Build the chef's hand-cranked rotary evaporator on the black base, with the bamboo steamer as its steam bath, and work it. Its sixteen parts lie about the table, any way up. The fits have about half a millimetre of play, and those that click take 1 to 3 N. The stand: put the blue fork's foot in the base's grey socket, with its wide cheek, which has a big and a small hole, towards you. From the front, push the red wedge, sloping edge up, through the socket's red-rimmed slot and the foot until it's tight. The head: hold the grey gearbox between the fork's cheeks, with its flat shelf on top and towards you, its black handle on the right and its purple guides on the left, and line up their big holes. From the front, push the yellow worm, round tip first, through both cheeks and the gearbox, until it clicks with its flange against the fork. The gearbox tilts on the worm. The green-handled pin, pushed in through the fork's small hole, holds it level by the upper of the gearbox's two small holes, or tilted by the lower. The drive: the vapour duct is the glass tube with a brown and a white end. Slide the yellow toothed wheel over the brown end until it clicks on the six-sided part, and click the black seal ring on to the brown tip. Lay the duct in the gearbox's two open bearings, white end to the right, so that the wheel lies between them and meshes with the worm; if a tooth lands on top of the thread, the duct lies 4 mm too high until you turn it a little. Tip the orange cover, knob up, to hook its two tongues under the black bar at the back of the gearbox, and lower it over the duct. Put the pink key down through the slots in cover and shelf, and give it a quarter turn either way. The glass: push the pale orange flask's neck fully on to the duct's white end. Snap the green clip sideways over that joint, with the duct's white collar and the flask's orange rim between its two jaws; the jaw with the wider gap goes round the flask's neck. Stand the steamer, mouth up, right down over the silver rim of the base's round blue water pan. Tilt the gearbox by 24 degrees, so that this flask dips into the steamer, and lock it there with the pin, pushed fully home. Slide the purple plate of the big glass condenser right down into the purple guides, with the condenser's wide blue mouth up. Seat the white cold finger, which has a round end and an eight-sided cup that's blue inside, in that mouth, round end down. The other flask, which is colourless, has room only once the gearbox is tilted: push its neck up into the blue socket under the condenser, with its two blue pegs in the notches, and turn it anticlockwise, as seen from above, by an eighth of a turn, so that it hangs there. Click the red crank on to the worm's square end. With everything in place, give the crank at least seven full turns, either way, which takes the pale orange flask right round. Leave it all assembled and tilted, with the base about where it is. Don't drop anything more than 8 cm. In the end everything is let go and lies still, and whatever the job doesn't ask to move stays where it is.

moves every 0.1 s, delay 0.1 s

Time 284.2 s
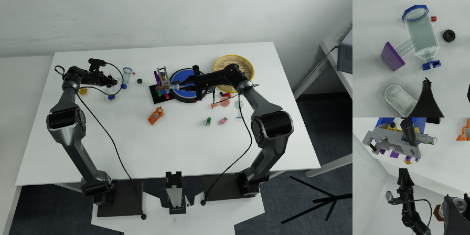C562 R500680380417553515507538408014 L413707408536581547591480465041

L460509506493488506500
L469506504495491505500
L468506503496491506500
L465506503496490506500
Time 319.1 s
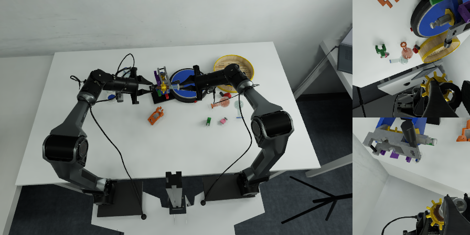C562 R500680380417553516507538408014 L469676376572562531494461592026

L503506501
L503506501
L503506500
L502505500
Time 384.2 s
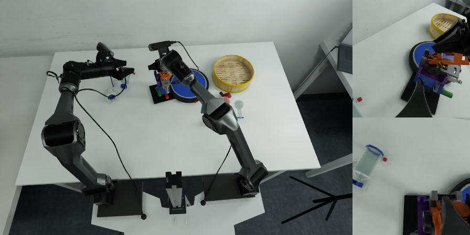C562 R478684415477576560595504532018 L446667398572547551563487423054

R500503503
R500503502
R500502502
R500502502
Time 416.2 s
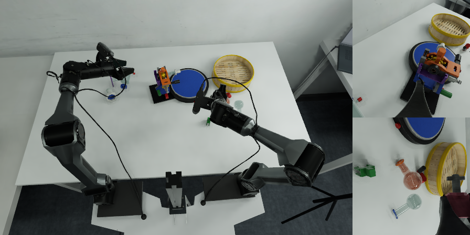C562 R537681366513570570519429568022 L446667398572547551563487423054

R487499510502492495490
R489500509501493496490
R491500507501495498490
R493501505501497499490
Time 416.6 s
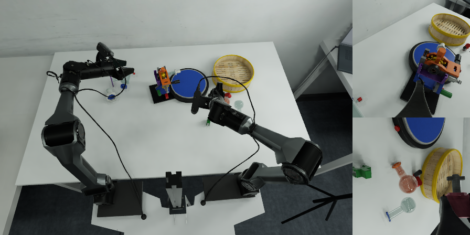C562 R535680367512569571512428568022 L446667398572547551563487423054

R493502504
R494502504
R494502504
R495501503
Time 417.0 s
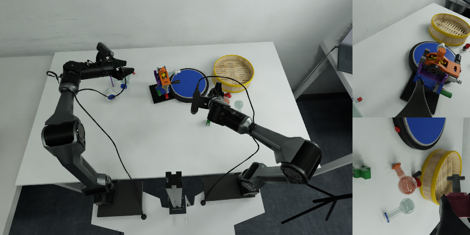C562 R535681368512569571511428568022 L446667398572547551563487423054

R497500502
hold
hold
hold
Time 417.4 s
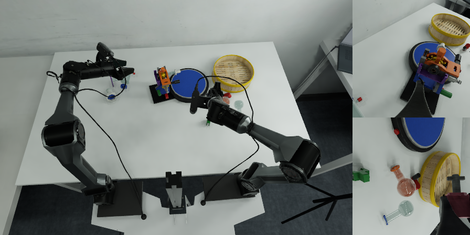C562 R534681368511569572511427568022 L446667398572547551563487423054

hold
R492498506500493495490
R485497512501487490490
R480496517501481486490
R478496518501480484490
R478496518501480483490
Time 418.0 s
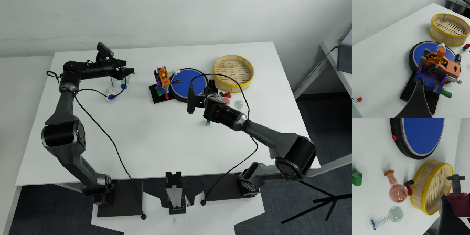C562 R528680373507567574492426567022 L446667398572547551563487423054

R478496518502480483490
R478496517502480483490
R478496517502480483490
R478497517502480483490
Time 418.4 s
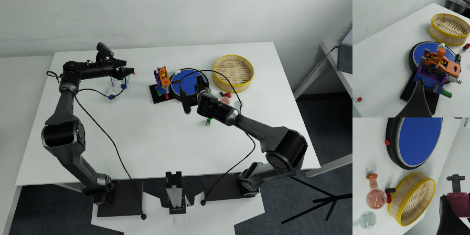C562 R520679379503564577465429561022 L445667398572547551563487423054

R478498517503480483490
R478498516503480483490
R478498516503481483490
R478498516504481482490
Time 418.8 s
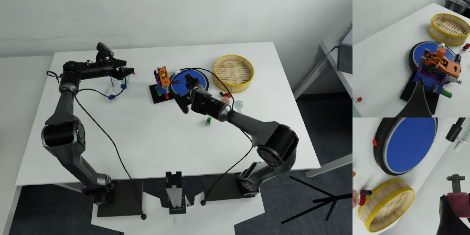C562 R513679383497562579444434550022 L445667398572547551563487423054

R478499515504481482490
R478499515504481482490
R478500515504482483490
R478500514505482482490
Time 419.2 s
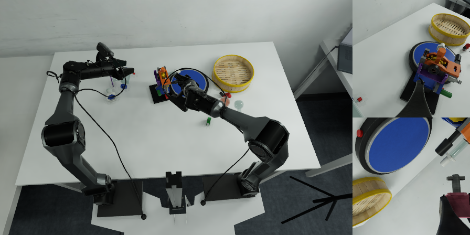C562 R506679388492559580424445533022 L445667398572547551563487423054

R479500514505482482490
R479500513505482482490
R479500513505482483490
R480501512505483483490
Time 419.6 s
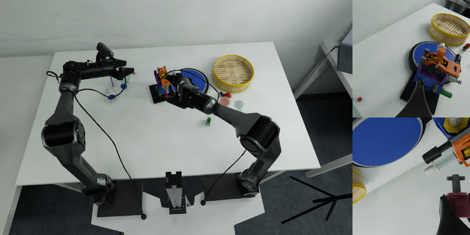C562 R497679393486556581409460511022 L445667398572547551563487423054

R480501512506483483490
R481502511506484483490
R482502510506485484490
R483502510506486485490
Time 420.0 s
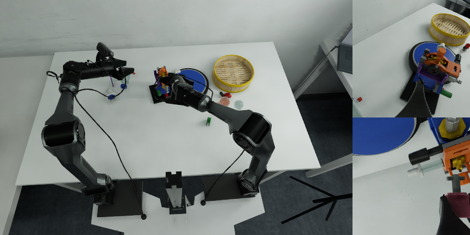C562 R490681397480554582403476492022 L445667398572547551563487423054

R484501509505487486490
R489500505504491490490
R492502504503492492490
R493503503503493493490
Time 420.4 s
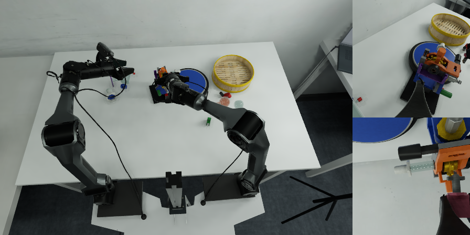C562 R486682399477553582403487481022 L445667398572547551563487423054

R493504504503494493490
R496502503502496494490
R497503502502497496490
R498504501501497497490
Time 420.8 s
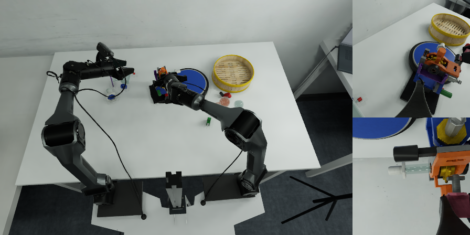C562 R484683400476552582403493475022 L445667398572547551563487423054

R498506501501497497490
R499507500501498497490
R501506500
R502504499
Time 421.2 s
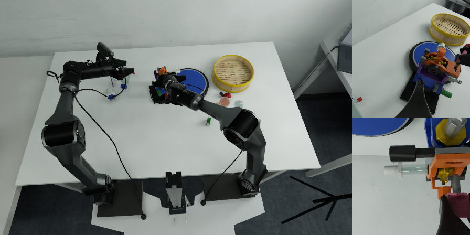C562 R483684400474551582404496472022 L445667398572547551563487423054

R502503498
R502503498
R502502499
hold
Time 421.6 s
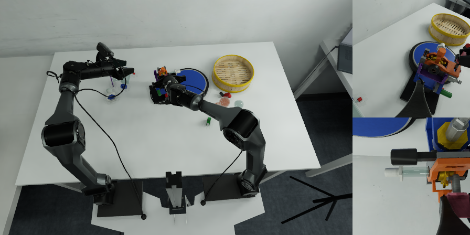C562 R483685400475551582404497472022 L445667398572547551563487423054

hold
hold
R501501499
R500504499
R500504499
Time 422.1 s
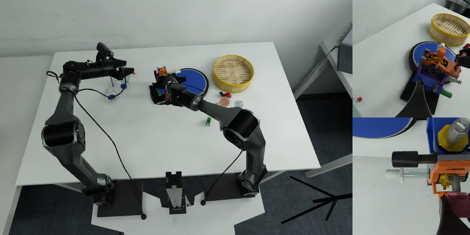C562 R483686400475552582404498472022 L445667398572547551563487423054

R499503500
R499504500
R499505500
R499506500
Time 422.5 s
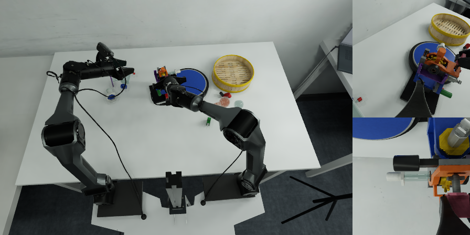C562 R483687400475551582404498472022 L445667398572547551563487423054

R498507500
R498506500
R499506500
R499505500
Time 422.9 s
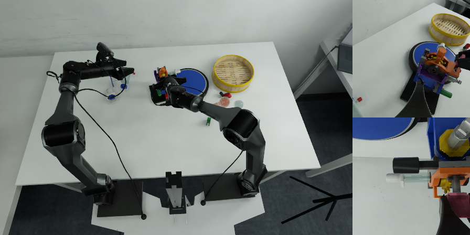C562 R483687400475551582404497472022 L445667398572547551563487423054

R499505500
R499505500
R499505500
R500504500
R500504500
hold
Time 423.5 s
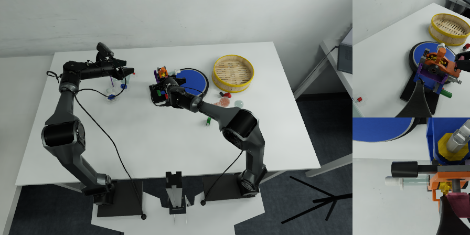C562 R483689400475552582404498472022 L445667398572547551563487423054

hold
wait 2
R502501501
R503504502501500501490
R502505501
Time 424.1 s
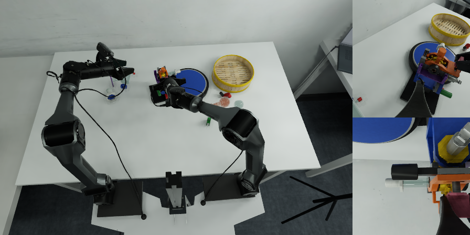C562 R483689400474551582404497472022 L445667398572547551563487423054

R500506500
R500506500
R500506500
R500506500
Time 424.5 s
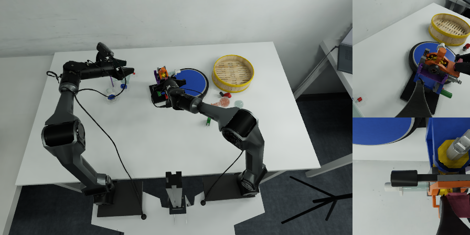C562 R483691400474551582404497472022 L445667398572547551563487423054

R500505500
R500504500
R500503500
R501501500
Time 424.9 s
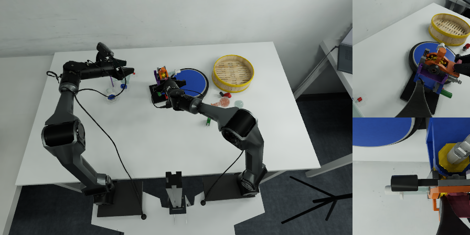C562 R483692400474550582404496472022 L445667398572547551563487423054

R501500500
hold
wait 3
R501501500499508500490
R501501500499515500490
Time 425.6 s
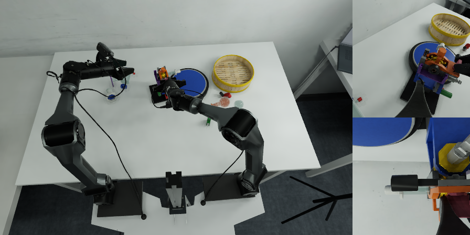C562 R483692400474550582404497472022 L445667398572547551563487423054

R502500501499521500490
R503500501499523500490
R504501500498524501490
R504501500499525502490
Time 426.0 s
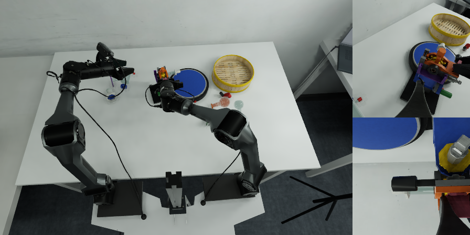C562 R483692400495551586400498495022 L445667398572547551563487423054

R504500500499525502490
R504500500499525501490
R503501500499517501490
R502501499500509501490
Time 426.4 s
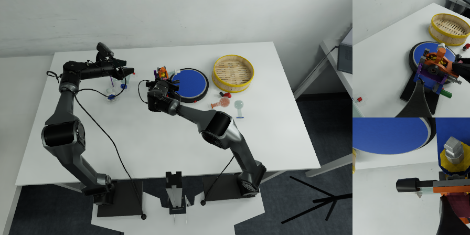C562 R483692399517552584402497521021 L445667398572547551563487423054

hold
hold
hold
hold
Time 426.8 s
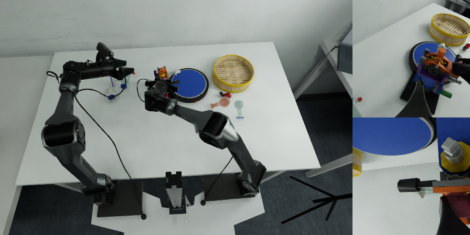C562 R483692400517552584403497522022 L445667398572547551563487423054

hold
hold
R501500500500500500514
R501500500500500499511
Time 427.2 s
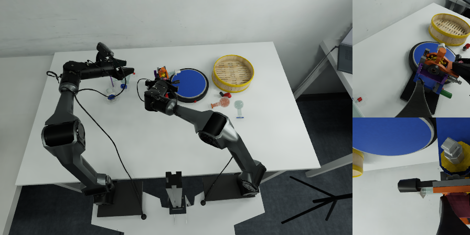C562 R483692400518552584403496523023 L445667398572547551563487423054

R501500500500500499507
hold
R501498500
hold
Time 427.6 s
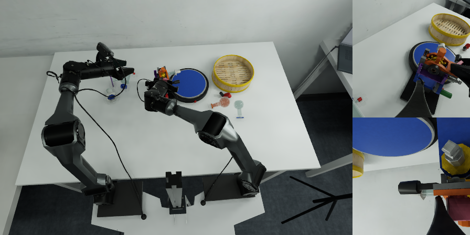C562 R483693400518552583403497523032 L445667398572547551563487423054

R499496497
R498495494
R497494492
R496491489
R496488486
R498489489
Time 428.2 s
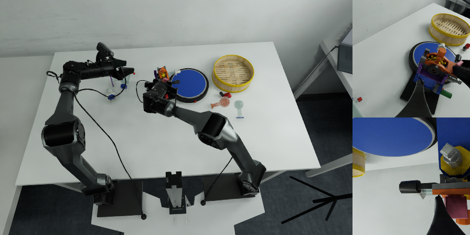C562 R483692397519552583403498523032 L445667398572547551563487423054

R499492493
R500495497
R501496499
R501496499
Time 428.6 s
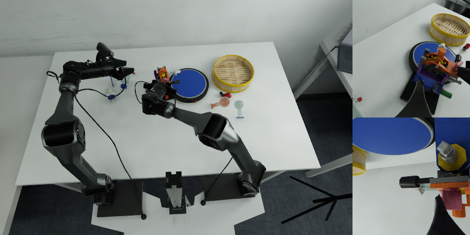C562 R482690395519551584403498523032 L445667398572547551563487423054

R501496499
R500496499
R500497499
hold
hold
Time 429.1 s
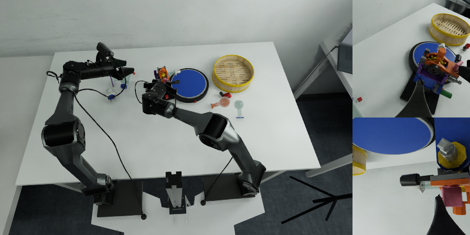C562 R482690395519552584403497523032 L445667398572547551563487423054

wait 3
R506496498498502504491
R512492496496504507491
R518485490492506513500
R522481486490507517500
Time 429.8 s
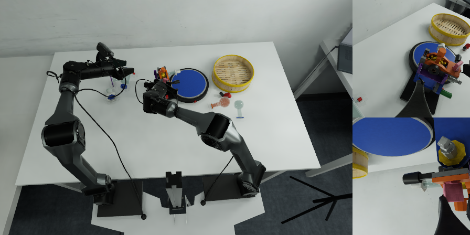C562 R484687393517556581404492526024 L445667398572547551563487423054

R524479483488508519500
R523478480488507520500
R520482479488507520500
R518485479488506520500
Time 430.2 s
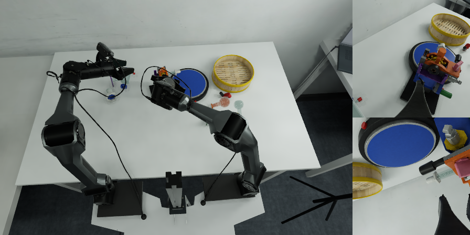C562 R491679388511568572410476536024 L445667398572547551563487423054

R514495485487508519500
R511503491487510518500
R508510496487512518500
R506511498488513518500
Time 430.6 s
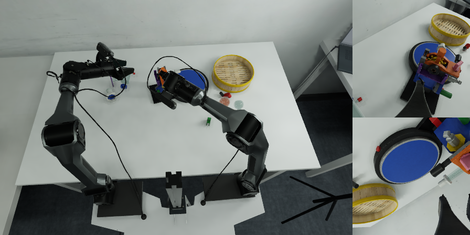C562 R497678383502581559421465551024 L445667398572547551563487423054

R505508499488513519500
R503506499489513519500
R502504500489513520500
R500502500489513520500
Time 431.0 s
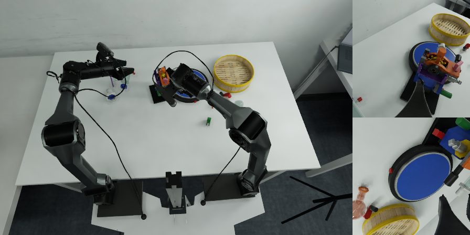C562 R499680382495588547437461567024 L445667398572547551563487423054

R498500501489513520500
R497498501490513520500
R496495502491514521500
R496493503491514521500
